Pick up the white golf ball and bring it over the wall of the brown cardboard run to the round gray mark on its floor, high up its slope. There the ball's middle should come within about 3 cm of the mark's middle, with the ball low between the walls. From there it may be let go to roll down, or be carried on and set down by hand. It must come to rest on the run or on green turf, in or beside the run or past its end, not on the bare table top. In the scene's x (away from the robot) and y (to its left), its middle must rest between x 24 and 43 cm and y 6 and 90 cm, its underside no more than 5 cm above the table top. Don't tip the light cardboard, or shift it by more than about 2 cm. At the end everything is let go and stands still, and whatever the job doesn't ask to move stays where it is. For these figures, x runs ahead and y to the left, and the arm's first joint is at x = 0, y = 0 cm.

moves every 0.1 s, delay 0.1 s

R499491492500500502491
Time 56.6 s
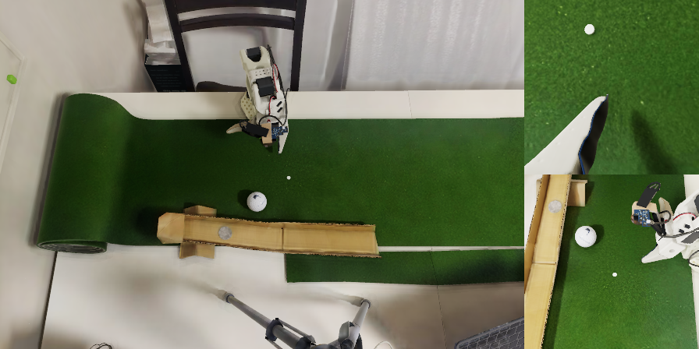C571 R502701335514584448401512494113

R498482483500499504491
R496479474499499505479
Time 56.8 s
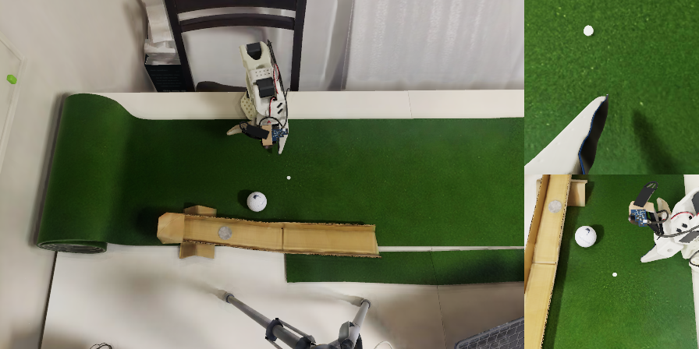C571 R502698332512586450401510494106

R495482469500499505484
R496488476500499504489
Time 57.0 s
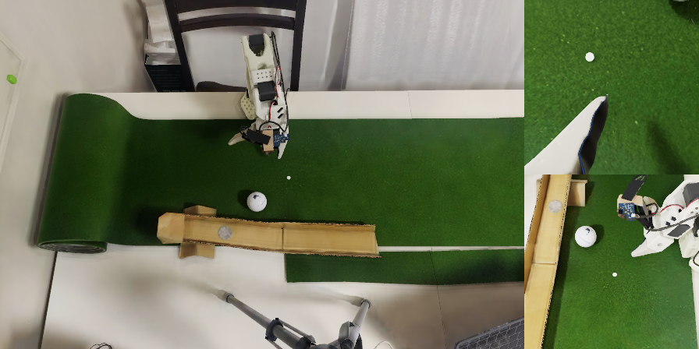C571 R501696328510586451400507494096

R496493477499499503484
R495494475499499503486
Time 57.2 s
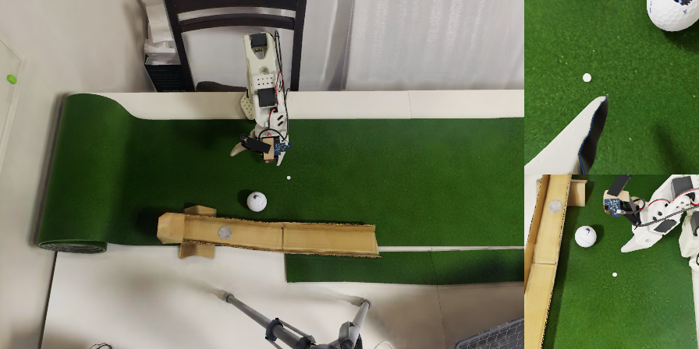C571 R500694322507587451400505493086

R494495476499500503490
R496496483
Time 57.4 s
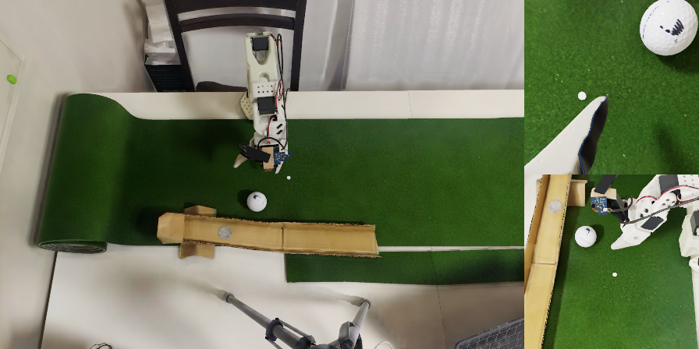C571 R500693319506587452400503493078

R495499486499500501494
R495500487499500501494
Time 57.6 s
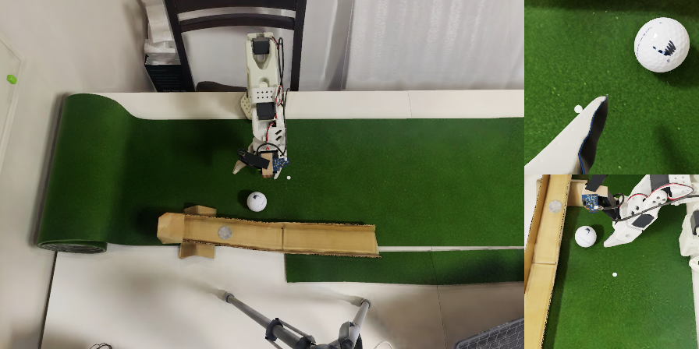C571 R499693316505587452400502493076

R496501488499501501500
R497501490
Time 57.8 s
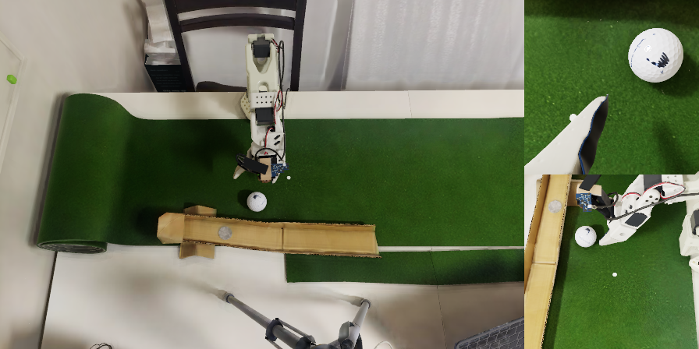C571 R498693313504588452400502494072

R497500491
R496500491
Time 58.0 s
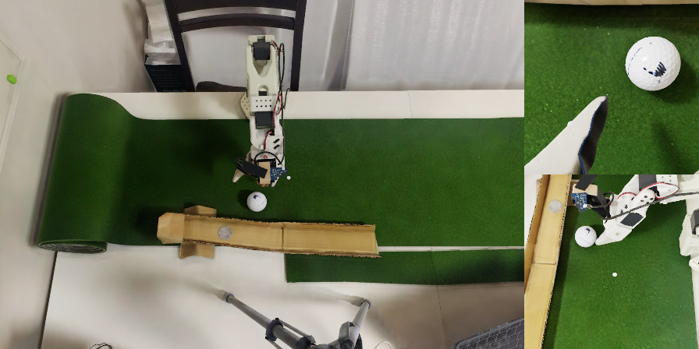C571 R498693312504588452400501494071

R497500493
R500500497
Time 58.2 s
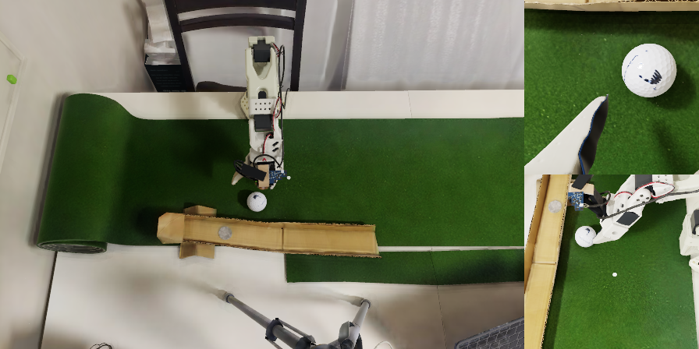C571 R497693311503588452400501495071

R502500500499498500500
hold
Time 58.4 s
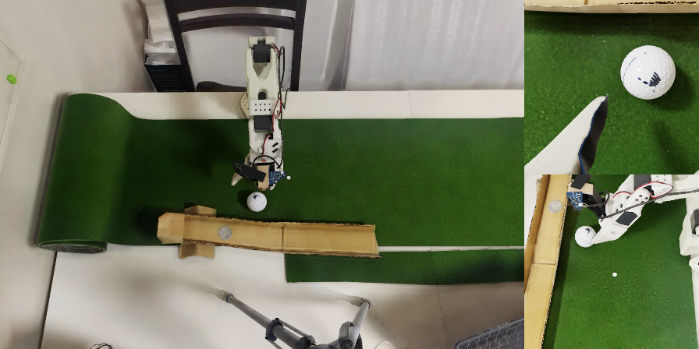C571 R497693311503588452400501495071

hold
hold
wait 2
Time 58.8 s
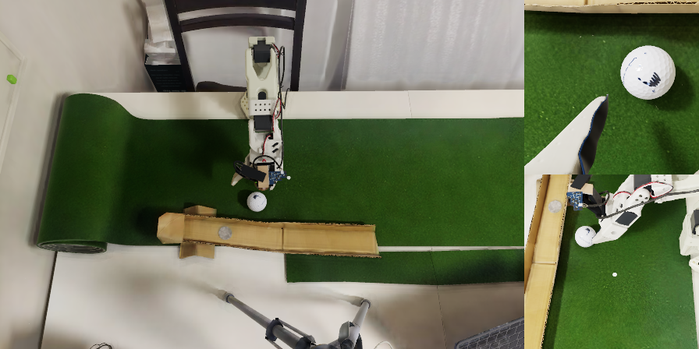C571 R497693310503587452400501495071

hold
hold
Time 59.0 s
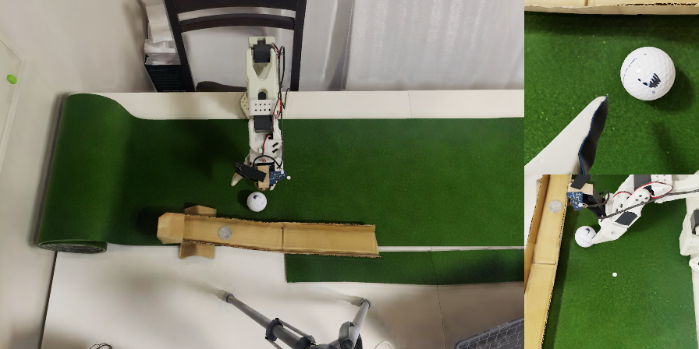C571 R497693310503587451400501494071

R500506495
R499513491
R499517491502500500493
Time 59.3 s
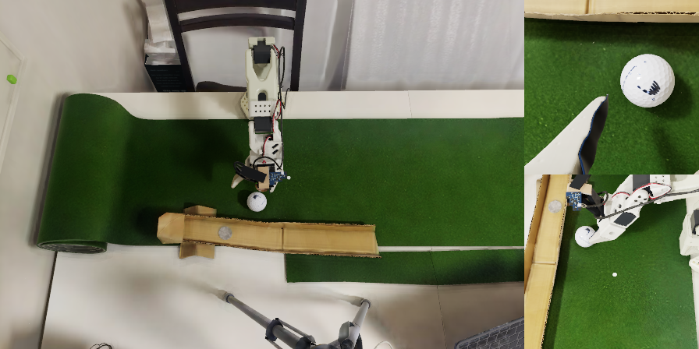C571 R497694309503586449400500494071

R499514493501500500493
R498511494
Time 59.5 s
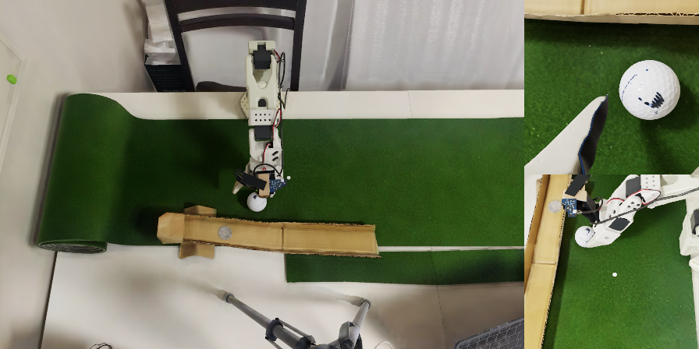C571 R497698307503587451400500493067

R498508495
R498507496501501500500
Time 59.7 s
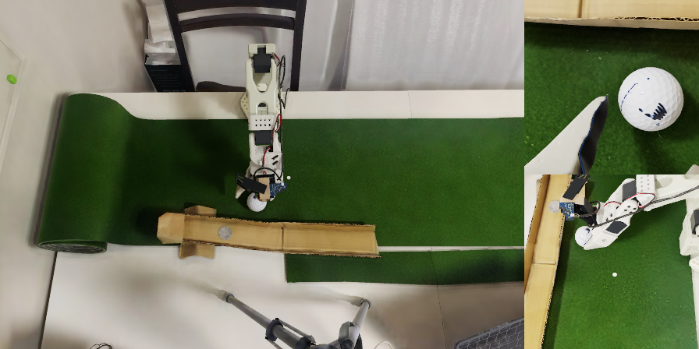C571 R497701306503587451400500493065

R498506495
R497505494499502500500
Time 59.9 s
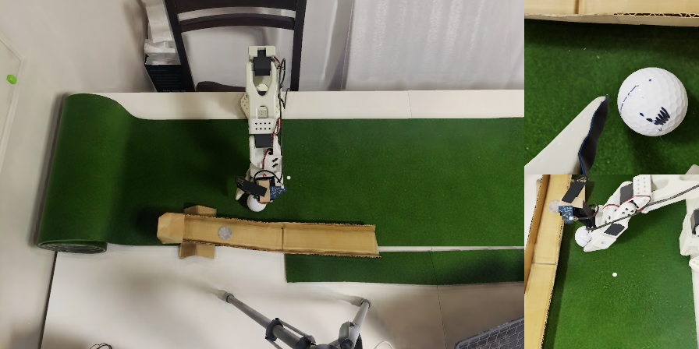C571 R497702306503588452400500493065

R497504494
R497503498500502500460
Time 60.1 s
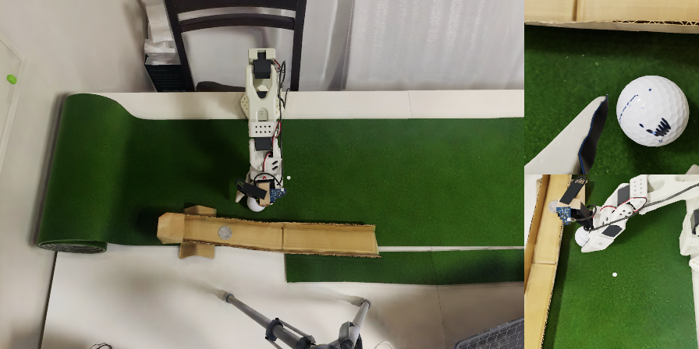C571 R497703305503587451400500493065

R497501500501502500460
R497500500500502500470
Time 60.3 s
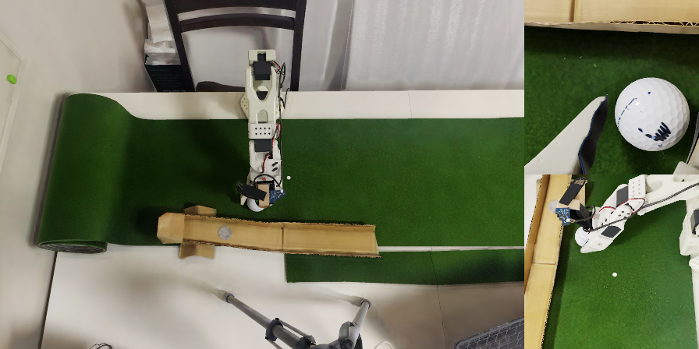C571 R497703304503587451400500494048

R498500500500501500482
R498500500500501500482
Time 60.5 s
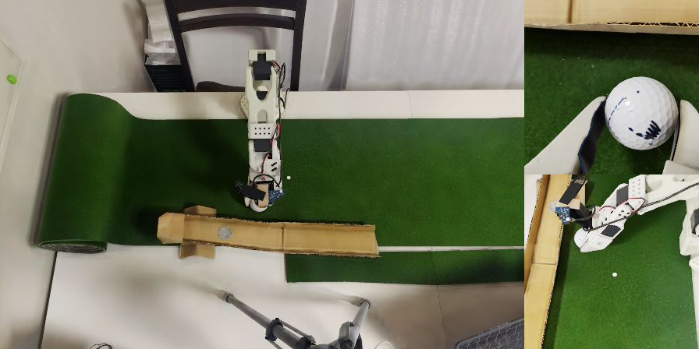C571 R497703304503587451400500494042

R498500500500501500482
R495486498500503500490
R490471495500505500490
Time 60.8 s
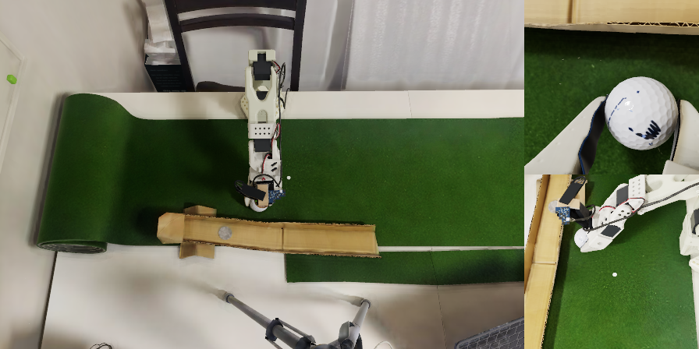C571 R496703305503588452400500494042

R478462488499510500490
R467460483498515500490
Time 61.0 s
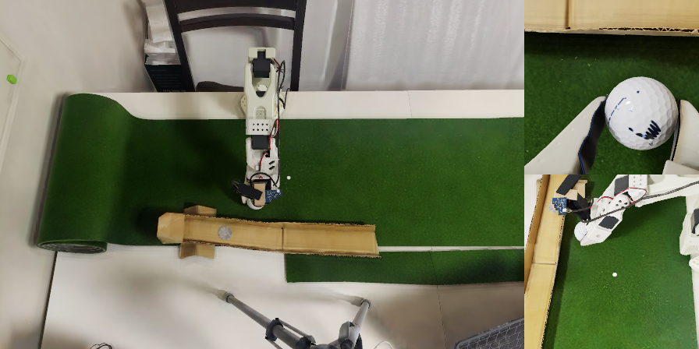C571 R494697304501588453400500498036

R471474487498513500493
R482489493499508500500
